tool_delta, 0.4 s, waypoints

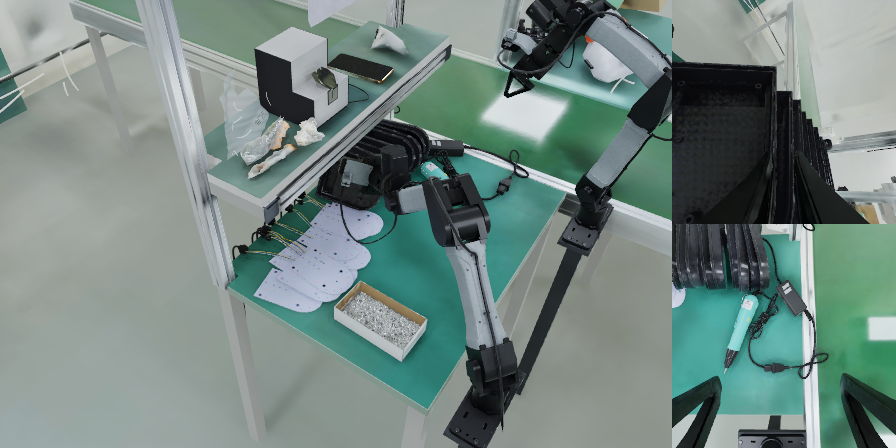R 451 757 1276, -39 89 24, 57 2 82, 98. L 66 944 1190, -44 26 86, 23 -89 39, 19. Camera 1059, 0 70 72, 100 0 0

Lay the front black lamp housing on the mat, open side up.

L497493500503499502499
